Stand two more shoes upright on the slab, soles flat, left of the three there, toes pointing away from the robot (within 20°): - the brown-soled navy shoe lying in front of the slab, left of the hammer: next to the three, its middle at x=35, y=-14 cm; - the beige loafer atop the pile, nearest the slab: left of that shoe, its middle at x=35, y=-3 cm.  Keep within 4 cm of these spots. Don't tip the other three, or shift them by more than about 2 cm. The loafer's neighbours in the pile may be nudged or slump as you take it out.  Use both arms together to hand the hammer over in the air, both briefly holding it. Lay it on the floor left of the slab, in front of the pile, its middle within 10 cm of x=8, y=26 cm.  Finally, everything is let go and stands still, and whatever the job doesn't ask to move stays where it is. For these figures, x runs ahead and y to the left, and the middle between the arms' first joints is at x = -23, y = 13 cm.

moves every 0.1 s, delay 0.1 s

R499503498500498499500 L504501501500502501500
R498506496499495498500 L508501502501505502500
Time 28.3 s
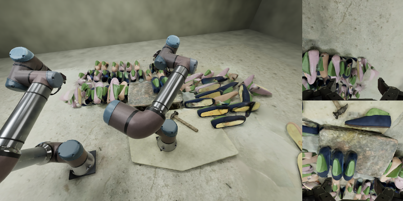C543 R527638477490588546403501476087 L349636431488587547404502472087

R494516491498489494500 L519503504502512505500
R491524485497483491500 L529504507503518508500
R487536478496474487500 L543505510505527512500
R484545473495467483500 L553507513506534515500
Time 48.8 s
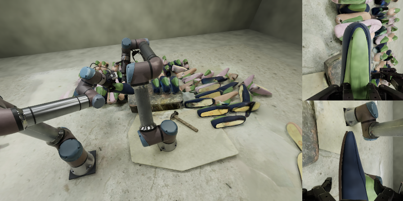C543 R450662480499559419495419441087 L437664463532576557506438579024

R568484532509506490500 L514504515496486495490
R586492523512508487500 L522507522493479493490
R599497517514509486500 L533510532490469491490
R606501512516510484500 L540513539488462488490
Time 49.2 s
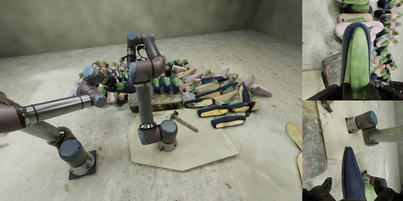C543 R467659488501565424485425435087 L441665467528577558493442581024

R610503510516510484500 L546514544487457487490
R612503509517511483500 L549515547486454486490
R612504508517511483500 L551516549486452486490
R613504508517511483500 L552516550485452485490
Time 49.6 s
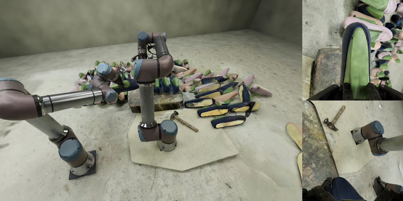C543 R493659491504575434470438427087 L451668478516581557458454578024

R613504508516511483500 L553517550485451485490
R613504508516510483500 L553517550485451485490
R613505506516510483500 L552517550485451486490
R613507504517510483500 L552518549485451486490
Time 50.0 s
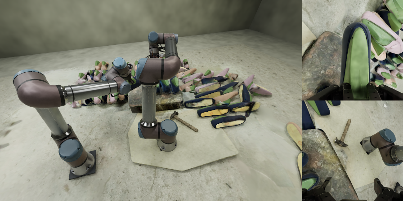C543 R520660494510583445456453423087 L464672490505586550425470559024

R610516495517511483476 L552518549485451486490
R607524486517511483476 L552518549485451485490
R595538470516511484476 L551518548485452486490
R583550457515510484490 L550519547485452486490
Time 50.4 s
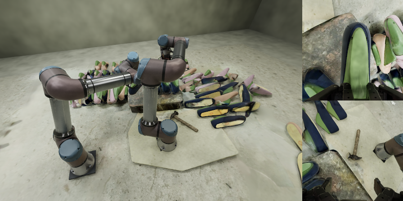C543 R547664493517588456444472422075 L477675502498592540404486526024

R563561443513508486489 L543528541487458488490
R547570433511507488500 L537538536489464489490
R532575426509506490500 L527547526492474492490
R522578423508505491500 L518553518494482495490
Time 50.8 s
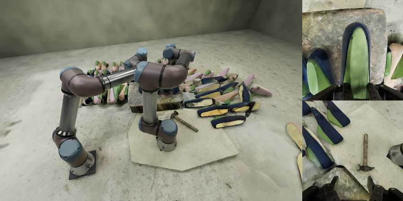C543 R562679479524590464437487424063 L487682512496596529400498493024

R515575425507505493500 L511547510496489497490
R512572428507504493500 L506539505498494499490
R509563437506504495500 L503526503499497499490
R507554445505503495500 L501518501
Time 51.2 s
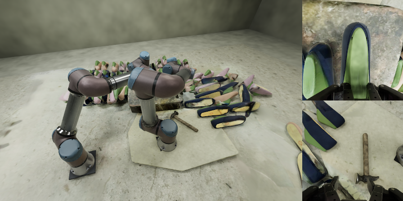C543 R566697462528591469433496426063 L489692514496597526401500484024

R505541459503502496500 L500511500
R504530469502502497500 L499507500
R502519480 L499505499
R501511488 L499504499
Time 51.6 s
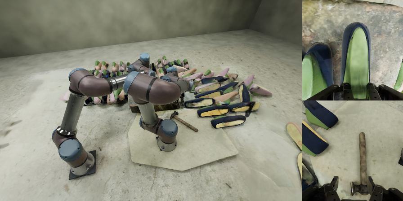C543 R567706452531591471432500427063 L489694515496597526401500484024

R501506494 L500503499
R501503497 L500502499
R500502498
hold
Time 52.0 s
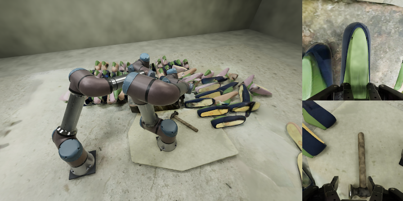C543 R567708451531591471431500427063 L489694515496597526401500484024

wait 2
L501506500
L501511500500500501490
L502516500499500502490
L502520501
L502519500
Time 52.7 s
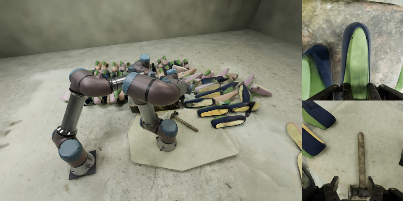C543 R567708451531591471431500427063 L489697515495597525401499484024

L502517501
L501512500
L501508500
L501504500
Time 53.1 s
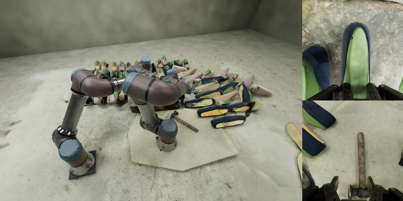C543 R567708451531591471431500427063 L490701515494597525401498484024

L501502500
hold
hold
hold
L500500500501500500532
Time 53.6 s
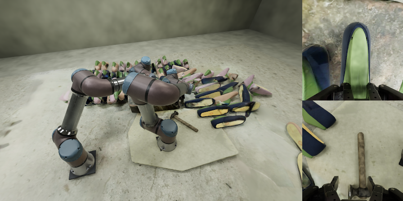C543 R567708451531591471431500427063 L490701515494597525401498484024

L500500500501500500532
L500500500500499500532
L500499500500499500532
L500498500500500500531
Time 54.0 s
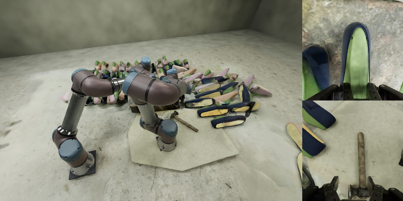C543 R567708451531591471431500427063 L490702515494597525401498483040

L500499500500500500515
hold
hold
hold
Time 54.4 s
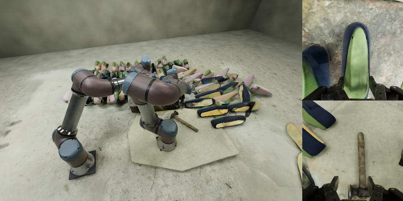C543 R567708451531591471431500427063 L490702515494597525401498483056

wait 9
L500494498
L500489497
L501473493
L502459490
L496452492499501500494
L490449495498501500494
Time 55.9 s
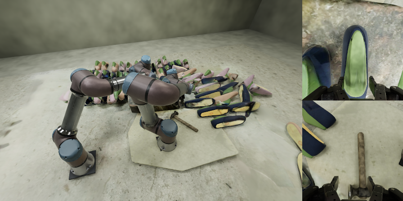C543 R567708451531591471431500427063 L490696513494597525401498484056

L474460507496503499494
L459471518495504499490
L441483531493505499500
L428492540492506499500
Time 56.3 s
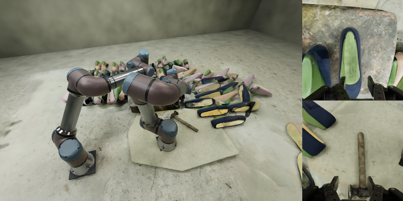C543 R567708451531591471431500427063 L483687515495598521401498486050

L418498547490507498500
L412504550489508499500
L409505552489508498500
L408506553489508498500
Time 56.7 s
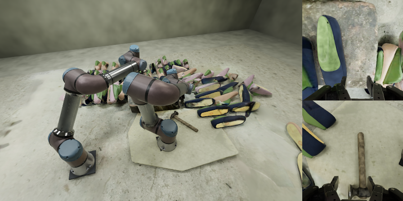C543 R567708451531591471431500427063 L464686525497599514400498492046

L413506550489508499500
L418506547490507499500
L429506540491506499500
L439505534493505499500
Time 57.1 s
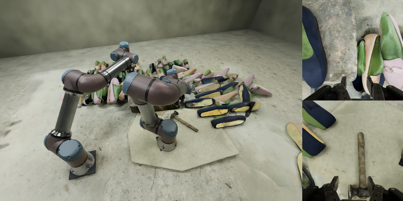C543 R567708451531591471431500427063 L443687537499600505400499499046

L454504526495504499500
L466504519496503499500
L478503512497502500500
L487503507
